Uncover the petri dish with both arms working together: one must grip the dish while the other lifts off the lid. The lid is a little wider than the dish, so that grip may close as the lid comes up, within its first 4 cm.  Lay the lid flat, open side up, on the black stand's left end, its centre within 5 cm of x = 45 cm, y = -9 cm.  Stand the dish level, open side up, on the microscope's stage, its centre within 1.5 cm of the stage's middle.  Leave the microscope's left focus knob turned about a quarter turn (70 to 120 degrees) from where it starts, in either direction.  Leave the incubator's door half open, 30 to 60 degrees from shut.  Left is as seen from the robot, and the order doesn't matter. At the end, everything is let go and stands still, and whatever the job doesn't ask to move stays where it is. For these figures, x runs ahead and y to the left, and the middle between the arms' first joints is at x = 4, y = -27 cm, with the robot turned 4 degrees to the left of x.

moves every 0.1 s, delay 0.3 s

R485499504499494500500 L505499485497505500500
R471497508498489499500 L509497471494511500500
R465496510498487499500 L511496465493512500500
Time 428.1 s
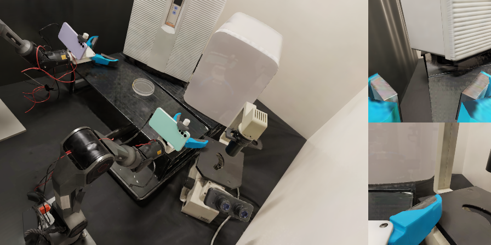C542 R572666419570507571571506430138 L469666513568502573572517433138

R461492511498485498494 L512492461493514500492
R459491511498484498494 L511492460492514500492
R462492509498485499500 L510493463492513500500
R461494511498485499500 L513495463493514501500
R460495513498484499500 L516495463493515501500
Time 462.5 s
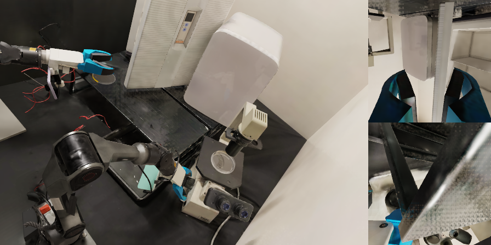C542 R577703376561574529525448582066 L483633440594503535465502594069

R506483507525498492500 L499505501
R504483507526496493500 L499505501
R502483509526494495495 L499505501
R502483510527493496495 L499505501
R502485509519495497500 L499505501
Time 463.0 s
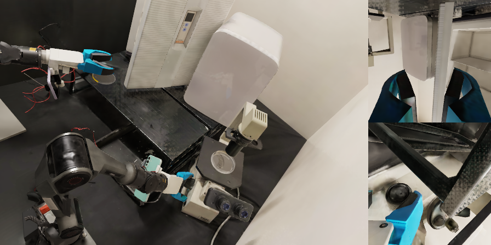C542 R578702376567558546520426565066 L483633440594503535465502594069

R501486508512497497500 L499505501
R500489507506498497495 L499505501
R500491506504498498495 L499505501
R500492504503499498490 L499504501
R500492504503499498490 L499502501
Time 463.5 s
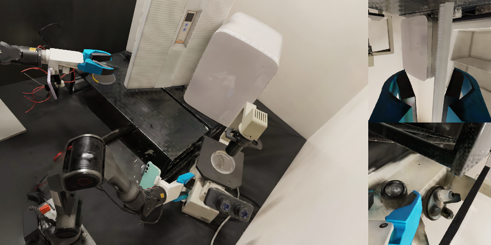C542 R578700377566546560516414548059 L483633440594504535465502594069

R500492505503499498490
R500492505503499498490 L499498501
R501493504502499498490 L499498501
R501494503502499498490 L499498501
R501494503503500499495 L499498501
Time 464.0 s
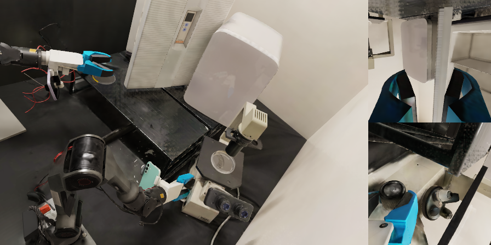C542 R578699378566545560515413548042 L483635440594505535465501594069

R502493504504500499490 L500498501
R501493504503500499495
R502493504503500499495 L500498501
R501495503496502500495
R501497502489505500505 L499498501
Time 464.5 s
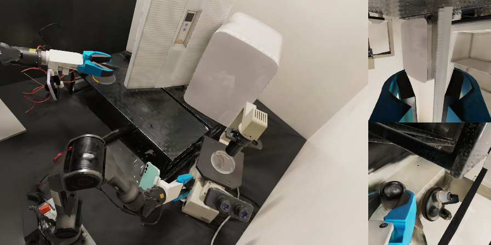C542 R578700378566545560514414549039 L483635440594505535465501594069

R502498500483506501500 L499498501
R502499500480505502500
R502499500479503503500
R502500499478502504500
R502500499478501506500
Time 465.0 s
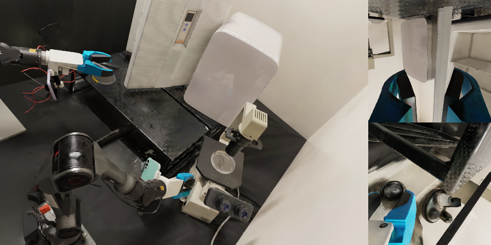C542 R578700377568555549518423562039 L483634440594505535465500594069

R502500499479499507500
R500501500481497510500
R500501500482497512500
R500501500483496514500
R500502500484495516500
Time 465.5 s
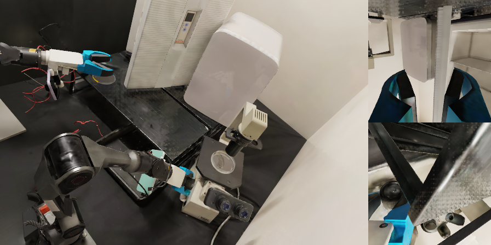C542 R578700377562573529523448582039 L483634440594504535465500594069

R500502500487495518500
R499502500489496519500
R500502500494497513500
R500502501498499506500
R501502501500500502528
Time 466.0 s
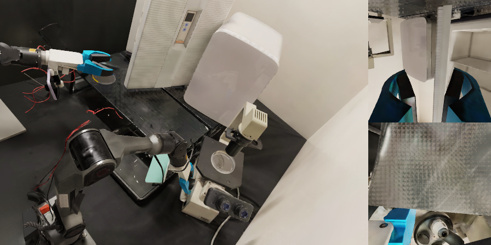C542 R577700377540591513526475594039 L483634440594504535465500594069

R501502501500500501528
R502500501501500500516
R504497503
R505496503
R505496503
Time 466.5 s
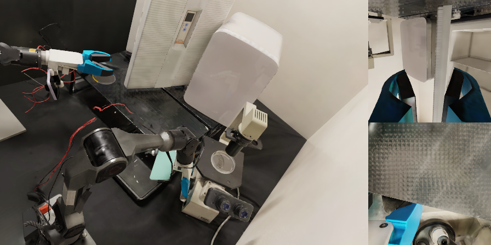C542 R577702376535593511526479594066 L483634440594504535465500594069

R505496503
R501489502502500497500
R498483500503500496500
R493475498505499494500
R491472498505499494500
R492473499505499494500
R495479501504499495500
R495482501503499495505
R495485501503499496505
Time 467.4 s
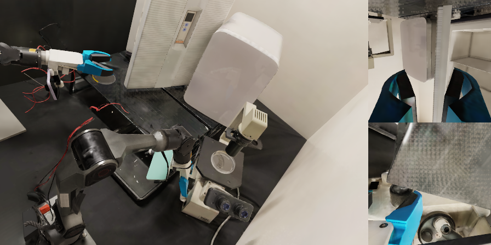C542 R574694374540591514525474593066 L483634440594504535465500594069

R496485501503499496500
R497485501503499496500
R497486502503499497500
R497487502503499497500
R496487502503499497500
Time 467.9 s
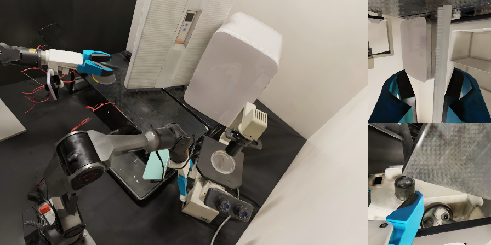C542 R572690373543589516524471593070 L483634440594504535465500594069

R496490502502499497500
R498493502501499498500
R499495502
R500495503
R499495503
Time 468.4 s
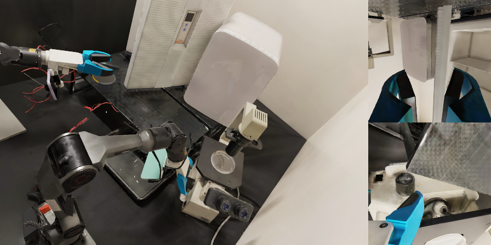C542 R571688373544588518524469592070 L483634440594504535465500594069

R500495503
R500495503
R500495503
R500495503
R500495503
R500495503
R500495503
R500495502
R501496502
R501497501
R501498501
R501498501
R501498501
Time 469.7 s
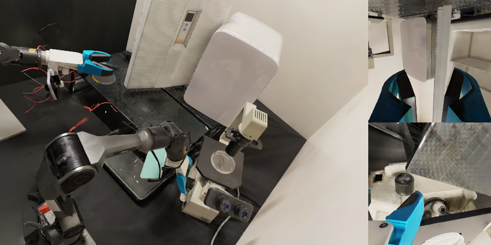C542 R570687373545588518523469592070 L483634440594504535465500594069

R501498501
R501498501
R501498501
hold
hold
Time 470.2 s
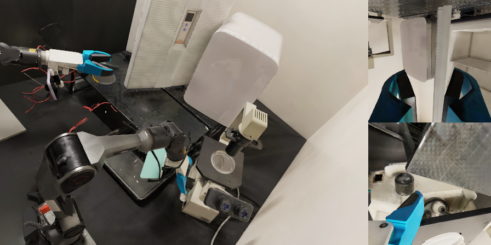C542 R570687373545587518523469592070 L483634440594504535465500594069

hold
hold
hold
hold
hold
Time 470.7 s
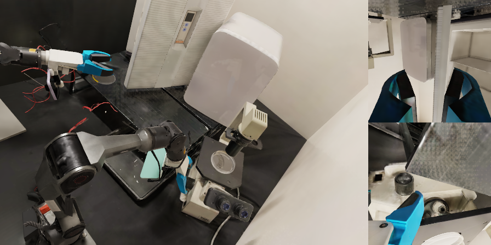C542 R570687373545587518523469592070 L483634440594504535465500594069

done
